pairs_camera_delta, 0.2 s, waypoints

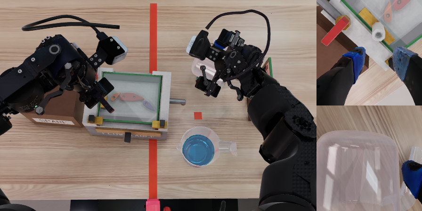R 127 -107 927, -27 -11 96, 44 -90 2, 85. L -129 -34 757, 12 19 97, 66 72 -22, 30. Camera 896, 0 -29 -96

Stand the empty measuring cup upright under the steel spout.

R: position x=-1 y=+0 z=+0 rotation rx=-0.1 ry=+0.1 rz=-0.4 grip=-12 | L: rotation rx=+0.4 ry=+0.4 rz=+0.1 grip=+1
